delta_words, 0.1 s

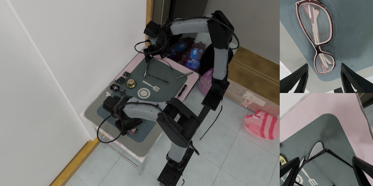R 87 906 778, -20 98 4, 89 16 43, 98. L -41 935 375, 7 99 8, 82 -11 57, 63. Camera 970, 0 86 52, 100 0 0

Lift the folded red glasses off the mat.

R left 2 down 9 near 1 tipaway 0 L right 1 down 9 away 1 ccw 1 close 1
